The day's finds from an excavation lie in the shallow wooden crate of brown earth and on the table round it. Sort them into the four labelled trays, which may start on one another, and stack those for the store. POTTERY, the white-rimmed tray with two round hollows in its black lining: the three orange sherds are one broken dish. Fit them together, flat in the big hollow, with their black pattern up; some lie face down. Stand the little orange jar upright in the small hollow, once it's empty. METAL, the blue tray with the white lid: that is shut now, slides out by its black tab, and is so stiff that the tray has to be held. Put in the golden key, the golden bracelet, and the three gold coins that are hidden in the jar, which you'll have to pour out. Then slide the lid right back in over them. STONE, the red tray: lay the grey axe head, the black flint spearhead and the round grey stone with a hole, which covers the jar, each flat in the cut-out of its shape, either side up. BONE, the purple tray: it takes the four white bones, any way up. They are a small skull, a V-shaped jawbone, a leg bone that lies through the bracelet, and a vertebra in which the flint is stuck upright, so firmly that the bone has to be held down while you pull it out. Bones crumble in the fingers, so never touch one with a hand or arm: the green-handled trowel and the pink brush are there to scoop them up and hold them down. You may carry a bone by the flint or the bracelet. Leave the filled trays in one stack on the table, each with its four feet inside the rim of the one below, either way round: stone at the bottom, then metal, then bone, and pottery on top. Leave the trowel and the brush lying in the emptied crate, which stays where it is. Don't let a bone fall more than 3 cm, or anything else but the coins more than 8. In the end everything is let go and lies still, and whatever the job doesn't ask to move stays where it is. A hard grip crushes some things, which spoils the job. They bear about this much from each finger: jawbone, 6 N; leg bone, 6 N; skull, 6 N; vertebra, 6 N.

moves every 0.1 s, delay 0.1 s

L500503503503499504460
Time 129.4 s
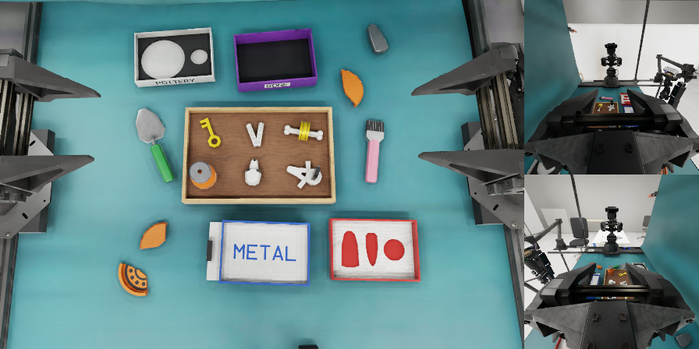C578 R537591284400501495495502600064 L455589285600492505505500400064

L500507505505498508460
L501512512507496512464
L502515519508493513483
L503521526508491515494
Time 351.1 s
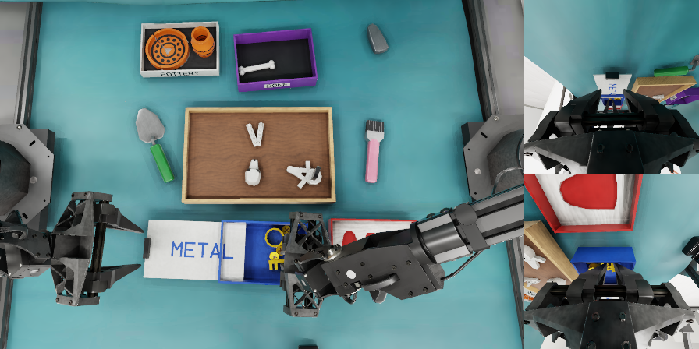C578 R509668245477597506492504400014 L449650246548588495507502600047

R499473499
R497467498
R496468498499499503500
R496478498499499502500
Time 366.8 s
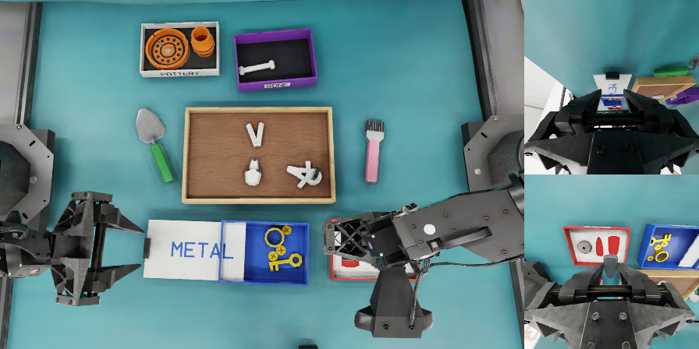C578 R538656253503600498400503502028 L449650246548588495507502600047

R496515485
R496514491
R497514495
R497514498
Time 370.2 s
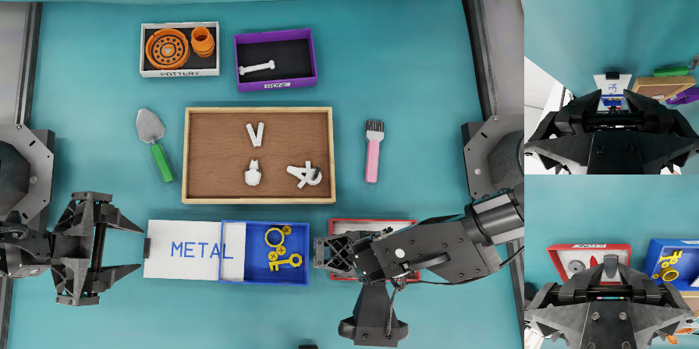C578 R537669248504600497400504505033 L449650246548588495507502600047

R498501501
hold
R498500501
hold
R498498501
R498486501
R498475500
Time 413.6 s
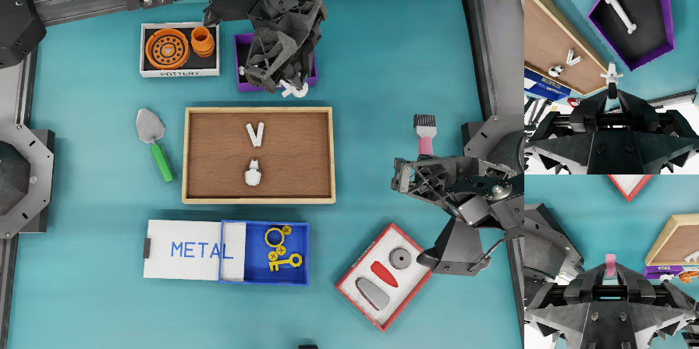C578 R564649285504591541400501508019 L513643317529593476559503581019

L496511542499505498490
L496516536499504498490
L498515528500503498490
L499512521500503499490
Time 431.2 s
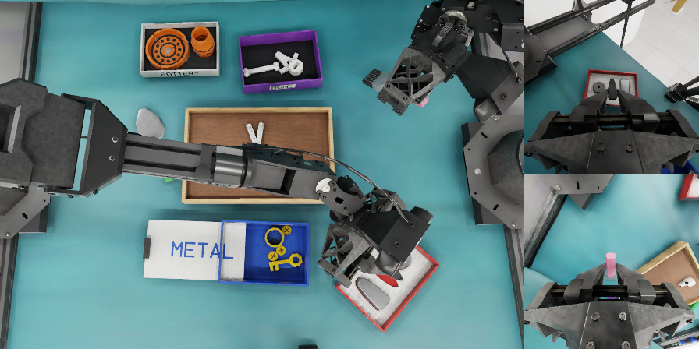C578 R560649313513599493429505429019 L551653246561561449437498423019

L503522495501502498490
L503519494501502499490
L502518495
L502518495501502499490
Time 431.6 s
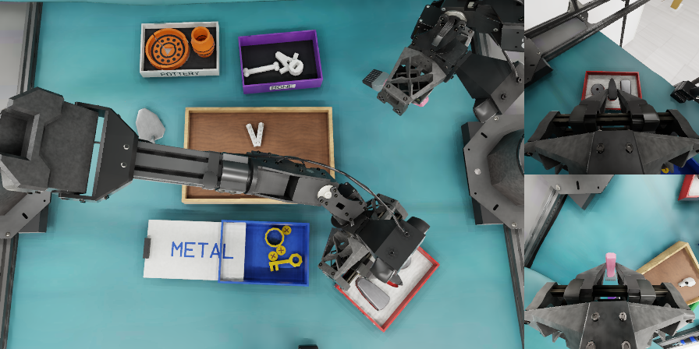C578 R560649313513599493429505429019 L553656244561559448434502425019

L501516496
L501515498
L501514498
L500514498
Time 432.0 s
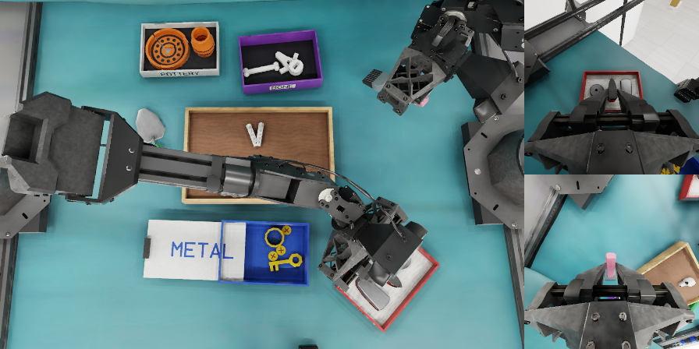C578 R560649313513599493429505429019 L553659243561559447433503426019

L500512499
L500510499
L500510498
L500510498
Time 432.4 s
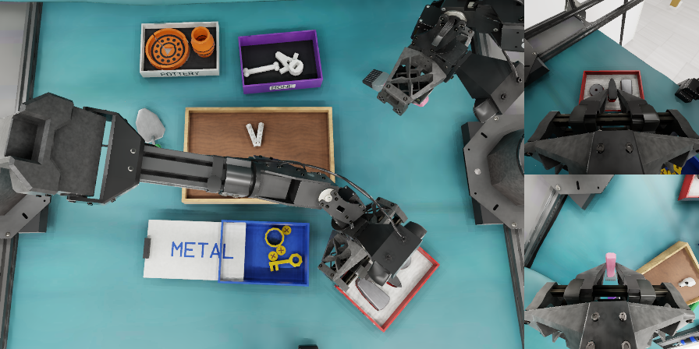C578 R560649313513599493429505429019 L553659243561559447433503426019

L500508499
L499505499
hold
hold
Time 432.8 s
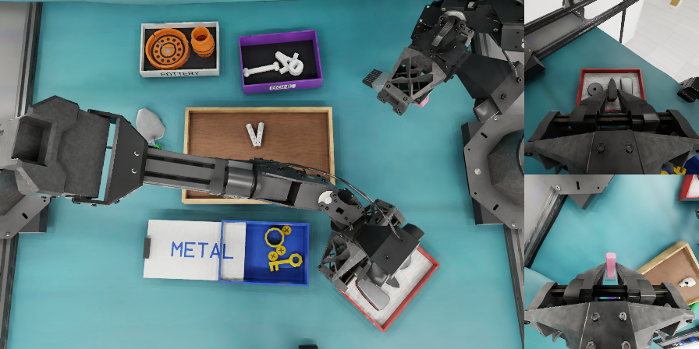C578 R560649313513599493429505429019 L553661243561559447433503426019

hold
L499502500
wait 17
L500501502
L500505504499500499490
L500506504
L500506504498500498490
L500506505
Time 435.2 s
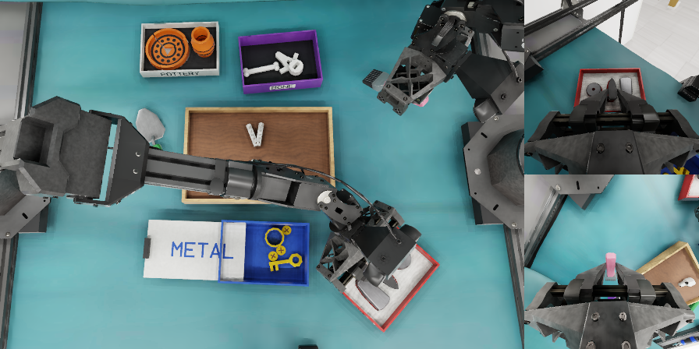C578 R560649313513599493429505429019 L553662242561558446432504427019

L501504506
L501503504
L502502504
L502501503
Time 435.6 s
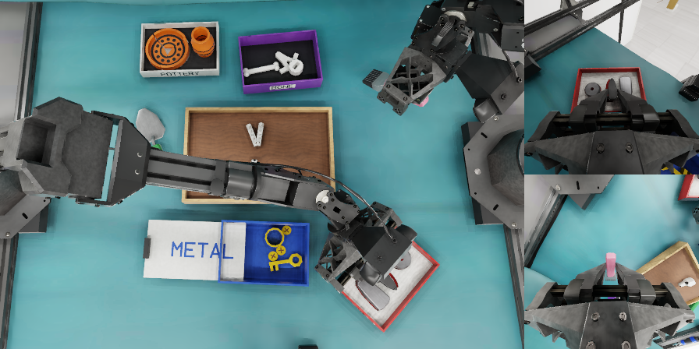C578 R560649313513599493429505429019 L553664242562557445432503427019

L503500502
L503500502
L503499502
L503499502
L502500502
hold
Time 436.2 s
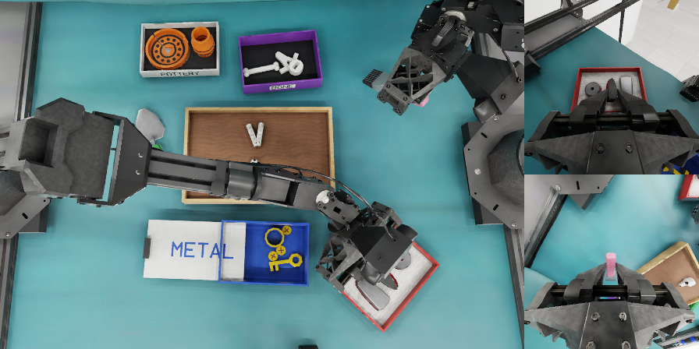C578 R560649313513599493429505429019 L553664242562557445432503427019

L502500502
L501500502
L501499502
L501498502
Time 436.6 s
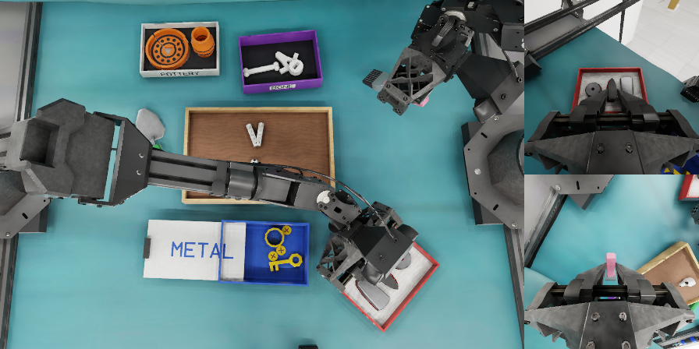C578 R560649313513599493429505429019 L554664242562557446432503426019

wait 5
L500500500499500499514
L500500500499500500511
L500501501499500500509
hold
hold
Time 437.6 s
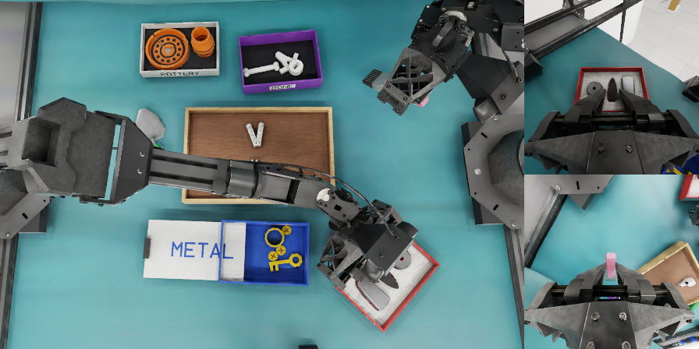C578 R560649313513599493429505429019 L554664243563556446433503426029

L499498497
L499499498
L499498498
L499486499
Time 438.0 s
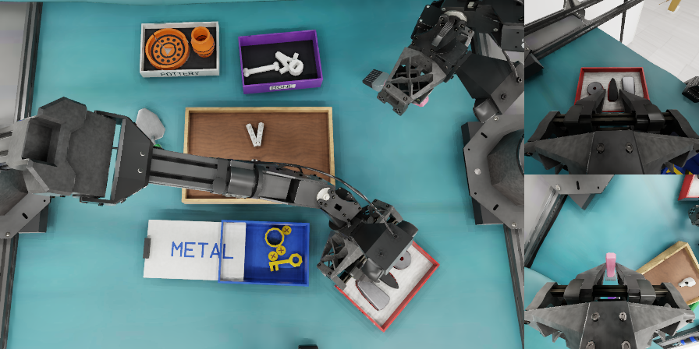C578 R560649313513599493429505429019 L554664243563556446433503426029

L499474498
L500468499
L502462499
L503469499
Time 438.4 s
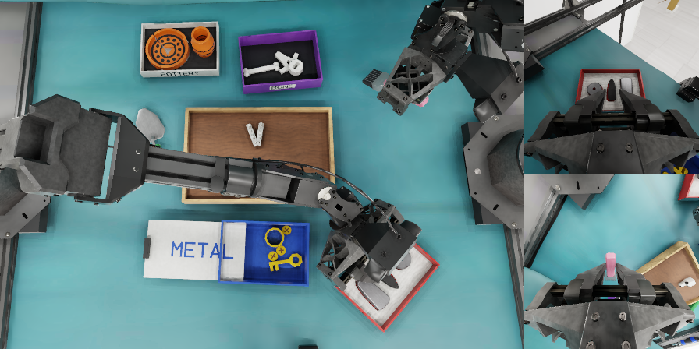C578 R560649313513599493429505429019 L553661243561557445433501426029

L502479499
L503482499
L503482499
L503481498
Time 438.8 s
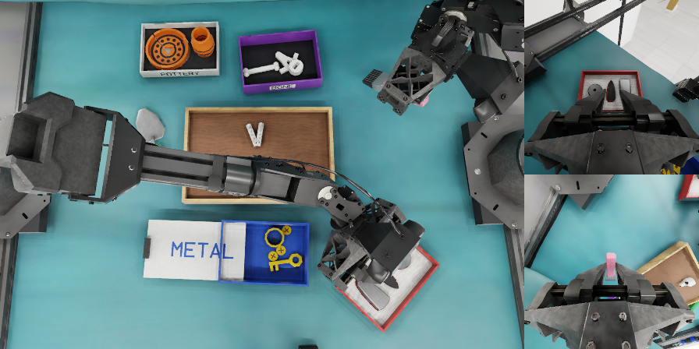C578 R560649313513599493429505429019 L553659243561558445432501426029

L503481498
L503485499
L502491498
L501496499
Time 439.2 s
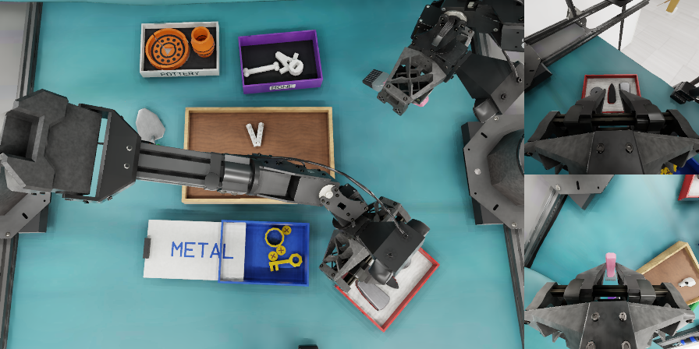C578 R560649313513599493429505429019 L553655243562556445433503426029

L500498499
hold
L500499498
hold
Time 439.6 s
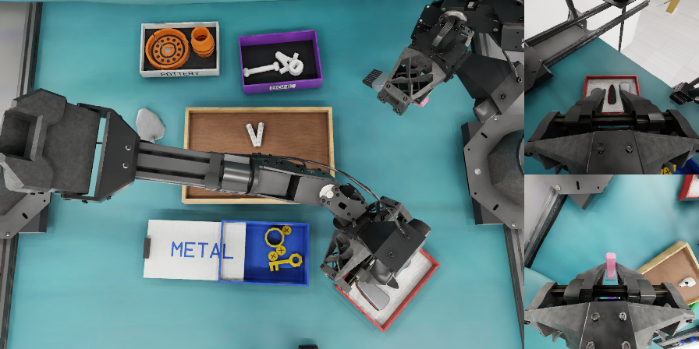C578 R560649313513599493429505429019 L554654243562556445433503426029

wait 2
L500505500502500502500
L501509500504500504500
L501515499506500506500
L500522498506500506500
L498529497506501507500
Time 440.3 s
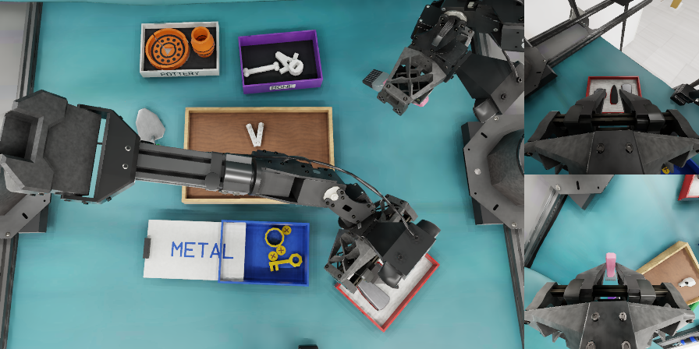C578 R560649313513599493429505429019 L555653243561561449434504425029

L497526498505501506500
L497525499503501504500
L497525501502500503500
L497526500501500503500
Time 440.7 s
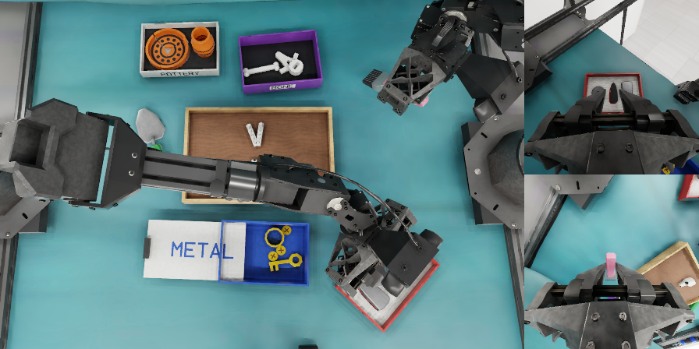C578 R560649313513599493429505429019 L555656243559564451433505426029

L497524500501500503500
L497523498501501503500
L497523499
L498521500
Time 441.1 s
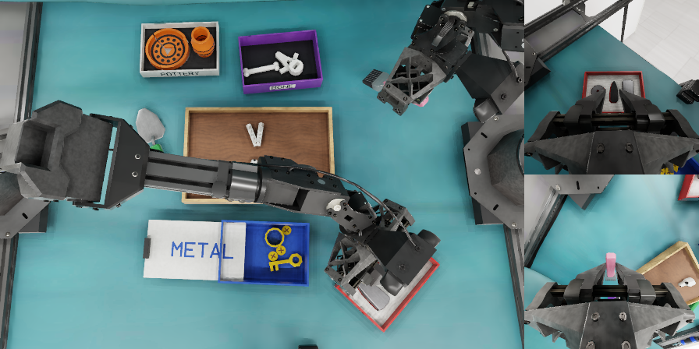C578 R560649313513599493429505429019 L555659243559565451433505426029

L497518500
L497517499
L497518499
L497517499
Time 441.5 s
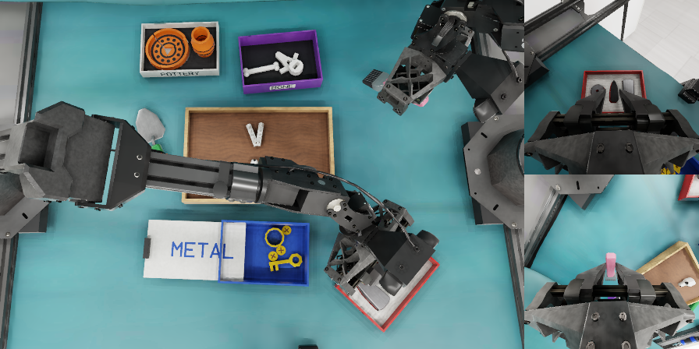C578 R560649313513599493429505429019 L555661243558565451433505426029

L498513500
L498507498
L500504499
L500501499
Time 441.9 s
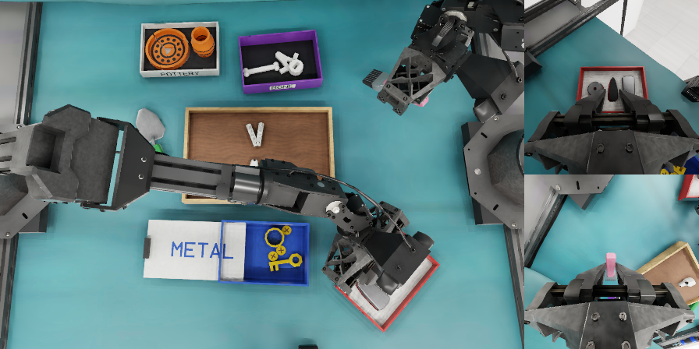C578 R560649313513599493429505429019 L554663243557566451433504426029

hold
L501498501
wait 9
L499501500
L500502501
L499503500
L499502500
hold
L499502500
hold
hold
hold
L499502500
hold
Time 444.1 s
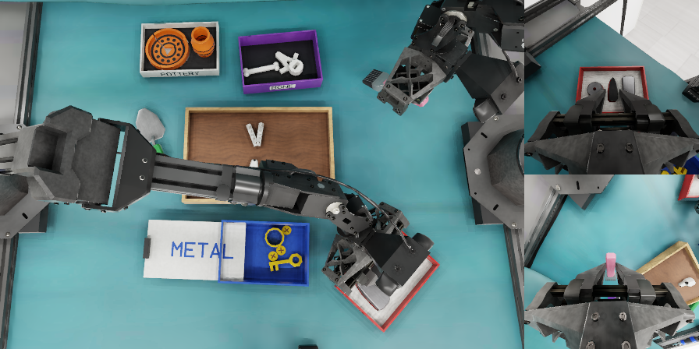C578 R560649313513599493429505429019 L554664243557566451432504426029

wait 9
L500500500500500500471
L500501500500500500471
L500500500499500500484
L500502502
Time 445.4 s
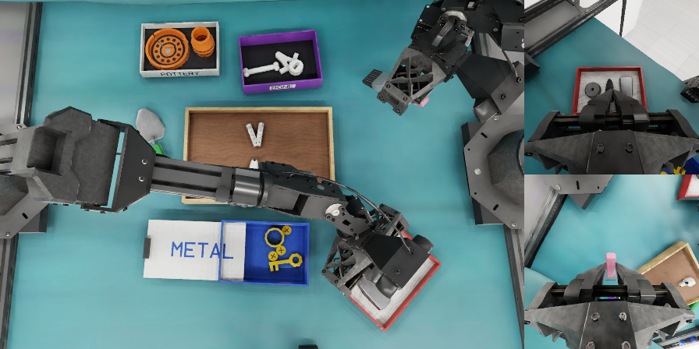C578 R560649313513599493429505429019 L554664242557566451432504427000

L500502503
L500501502
L500501502
L500501502
L501501502
L500501502
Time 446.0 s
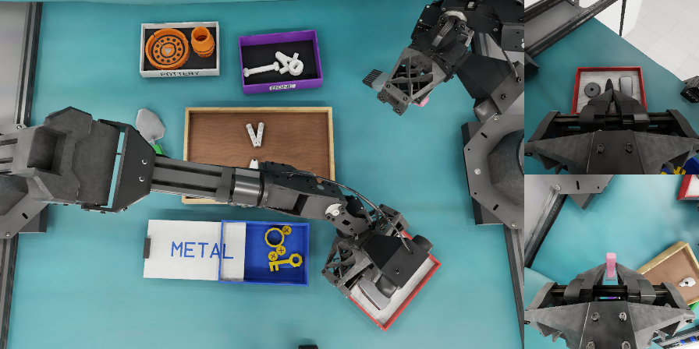C578 R560649313513599493429505429019 L554664242557566451432504427000

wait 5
L500497500
L500494501
L500482500
L501469501
L502463501
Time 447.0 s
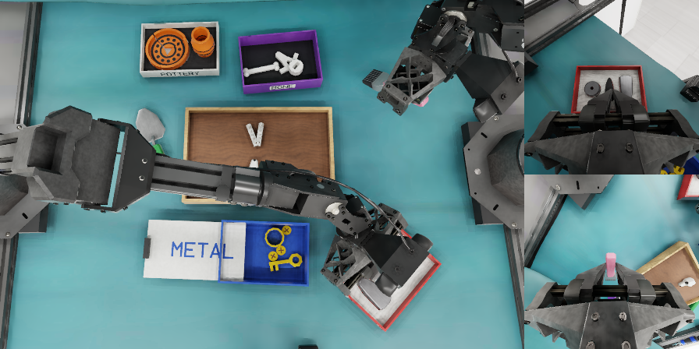C578 R560649313513599493429505429019 L553664242555567451432502427000

L505458500500499497500
L506461499500499495500
L506468498500500495500
L506474498500500496500
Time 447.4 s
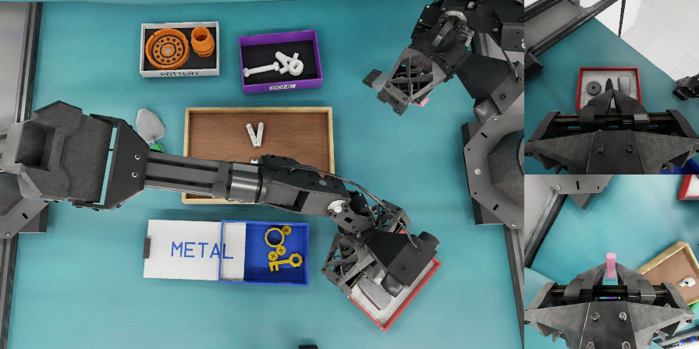C578 R560649313513599493429505429019 L553659243555568451432502426000

L505478497500500496500
L505477497499500496500
L505478498499499496500
L504482498499500497500
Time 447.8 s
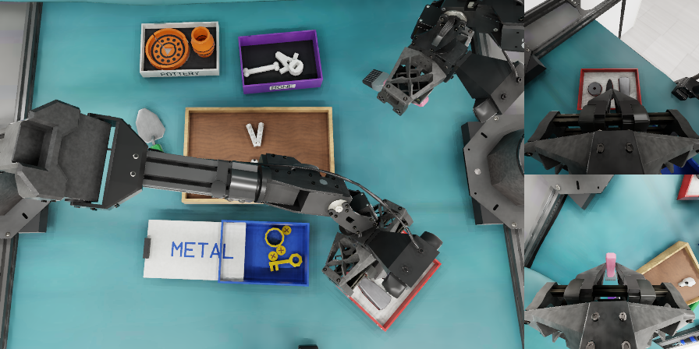C578 R560649313513599493429505429019 L553657243555568452432502426000

L503486497
L502494498
L500498498
L500499498
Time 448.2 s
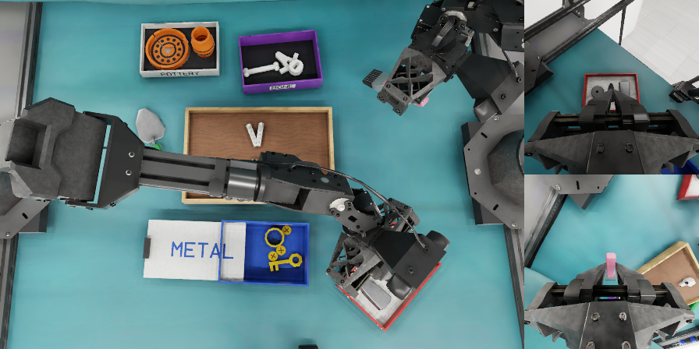C578 R560649313513599493429505429019 L554653243557566451432504426000

L499500499
L499501498
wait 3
L499502499
hold
hold
R498498499 L494500500501500501500
R496496498501500500490 L489499500502499502500
R485495495503500500490 L476497500503499504500
R474494493505501501490 L464497497504500506500
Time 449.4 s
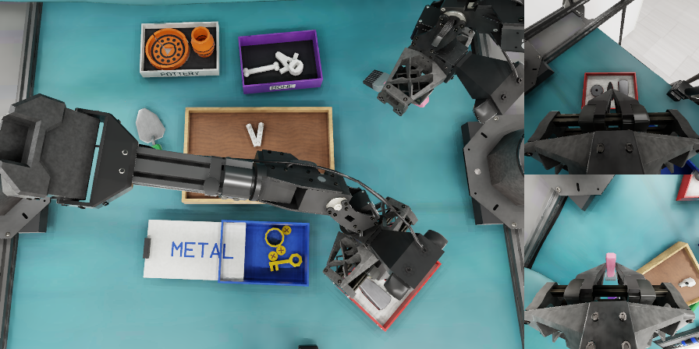C578 R559648312513599494429506430019 L551652243556568453433504426000

R476496494504500501490 L470499496503500505500
R472499493505501501490 L468499497503500505500
R466501492506502502490 L463503499504500506500
R459502489508501502490 L457500499505500507500
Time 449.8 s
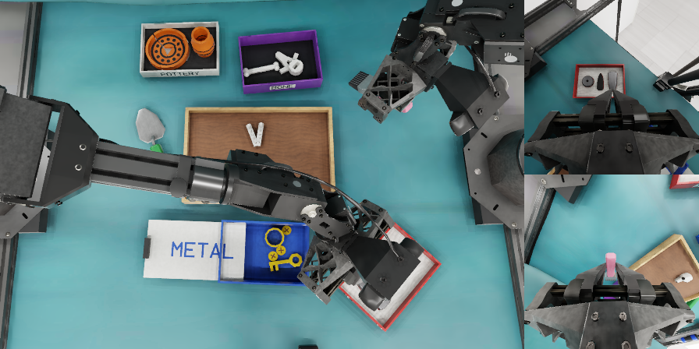C578 R551648310513599499427509432019 L541650242553572455433503426000

R470500492505500502490 L471502499504500505500
R470501492505501502490 L470504498504501506500
R465502492506504503490 L464505499505501507500
R458503488508504504490 L458503499505501508500
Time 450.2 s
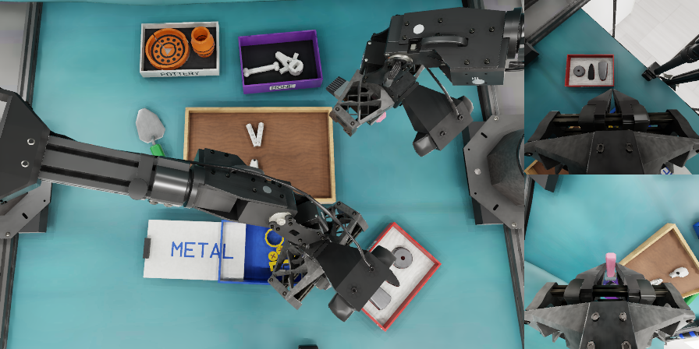C578 R541649307513599505425513435019 L530647242549577458433503426000

R468501490506502503490 L469504498504501506500
R468501492505503504490 L468505498504501506500
R464502491506505504490 L463507499505501507500
R457502488507505505490 L457505500506501508500
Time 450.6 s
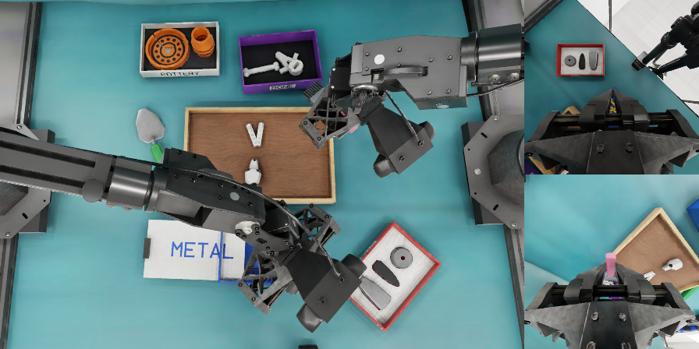C578 R530651304511599512421515440019 L518645242545581462432502427000

R468500489505502504490 L468507498504502506500
R468500489505503504490 L468508499505502506500
R464500491505506505490 L463507500506501508500
R458501488506507506490 L457506500506502509500
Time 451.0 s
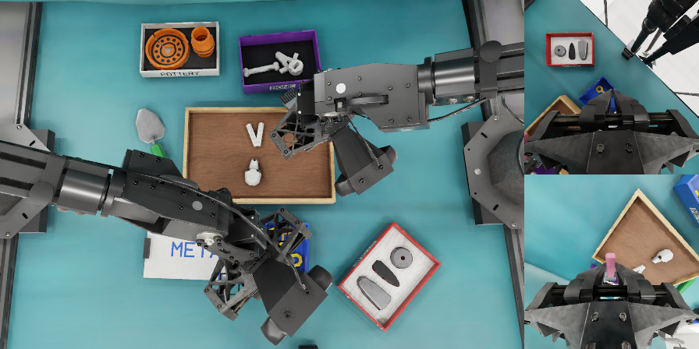C578 R519653301508598518417517446019 L507643241540585465431503427000

R469500490505504505490 L468508499505502507500
R468499489505504506490 L467508499505503507500
R463498490505507507490 L463508501506502507500
R457499487506508508490 L457507500507503508500
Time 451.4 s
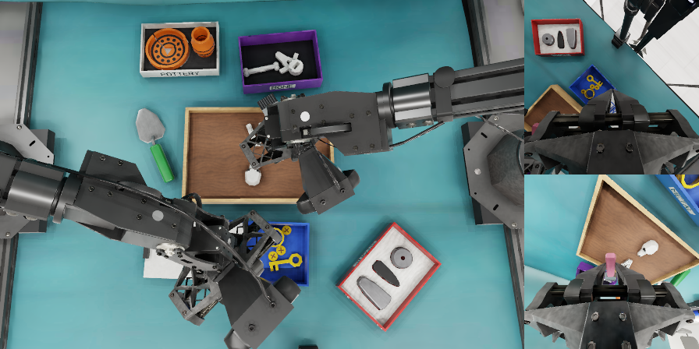C578 R506655297505597524412515456019 L494640241534589469430502429000

R469498490504505506490 L469508499505503507500
R469497489504505506490 L468510500506503507500
R463496490504507508490 L463510502507503508500
R457497487505508509490 L457507501508504508500
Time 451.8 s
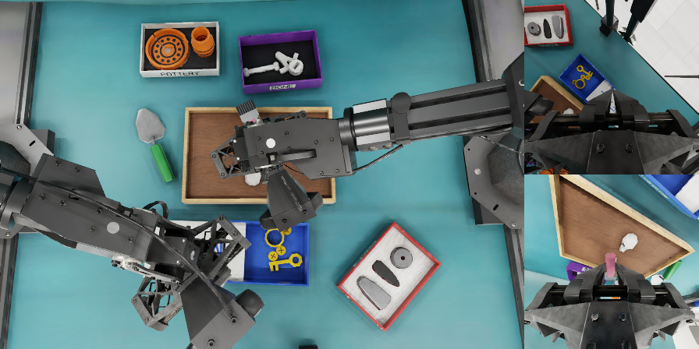C578 R497657294502596528408513463019 L485639240530591473428503431000

R468496489504505507490 L468510499506504507500
R472497490503504506490 L467509500506504507500
R471499491503506507490 L462510501507504508500
R467501490504507508490 L456508501508505508500
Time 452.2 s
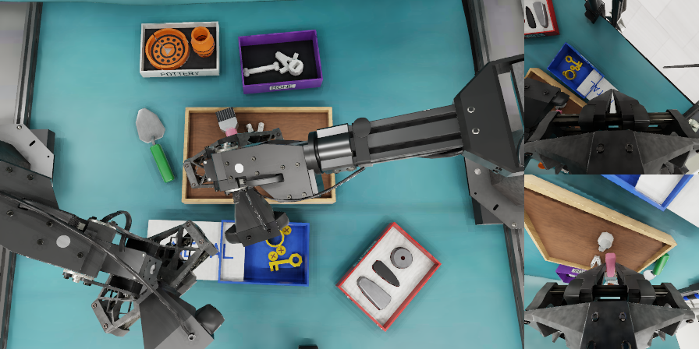C578 R486659291499595533405509472019 L473637239525594477425503434000

R476497492503504507490 L468510501507504507500
R482497493502502506490 L469510501507505507500
R485498495501501505490 L464510503509506508500
R485501496501501505490 L457508502510507508500
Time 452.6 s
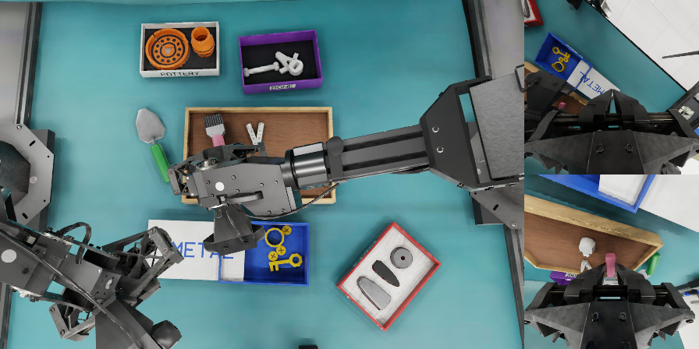C578 R480662289498593536403506477019 L462635239520596481421504439000

R488497496501501504490 L468510500507505507500
R491494496500500504490 L469510501508506507500
R493492497500499504490 L465510503509507507500
R493492497500499504490 L460508502510508507500
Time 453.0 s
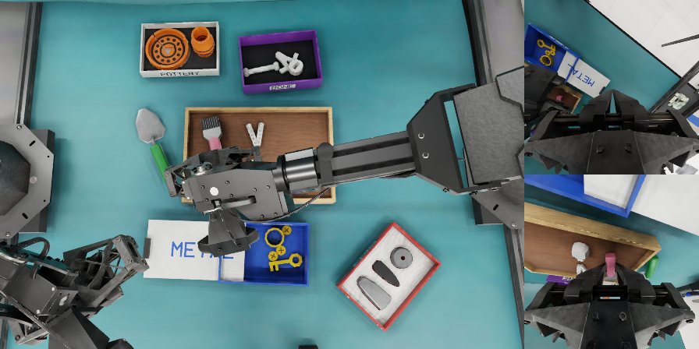C578 R478665289497593537402505479019 L449633238514598487416505446000

R494493497500500503490 L469509501508507506500
R495493497 L474510503508506506500
R494491497500499503490 L478511505508504506500
R494489497500499504490 L479511504508504506500
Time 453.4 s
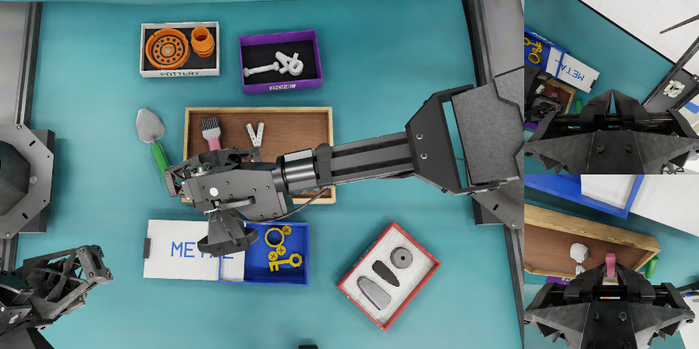C578 R478665289497593537402505479019 L439631237511599491412505453000

R495490497500499503490 L482511502507504506500
R495490498500500503490 L485512503507503505500
R496490498 L488512504506503505500
R496491498 L491512503506502504500
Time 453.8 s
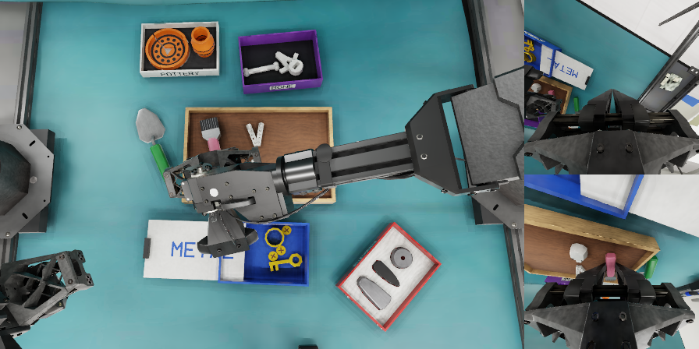C578 R478665289496593537402505479019 L435631237509599493410505456000

R496492499 L493513503506502504500
R497493499 L492512503506502504500
R498493500 L490512503506502505500
R499494500 L491512504506502504500
